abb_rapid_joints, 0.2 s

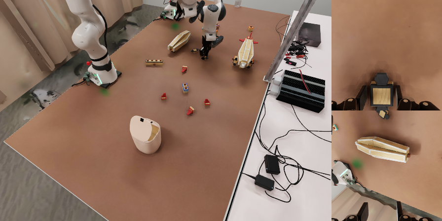R joints 18 0 9 -114 40 95 13, 353 -151 350, -49 47 -74, -9 -87 -49, 44. L joints -39 52 -10 -81 10 132 -39, 508 7 15, 0 -1 -100, -21 -98 1, 45. Camera 861 -1146 848, -33 52 -78, 87 50 -3
T_ROB_R: MoveAbsJ [17.6,0.0,9.1,-114.5,40.5,94.8,12.8], vmax, fine, tool0;
T_ROB_R: g_MoveTo 44.1;
T_ROB_L: MoveAbsJ [-39.1,51.9,-9.8,-80.9,9.9,131.6,-38.6], vmax, fine, tool0;
T_ROB_L: g_MoveTo 44.9;

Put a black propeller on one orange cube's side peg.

T_ROB_R: g_MoveTo 44.2;
T_ROB_L: MoveAbsJ [-38.4,46.0,-10.5,-83.4,9.3,128.1,-38.3], vmax, fine, tool0;
T_ROB_L: g_MoveTo 44.6;
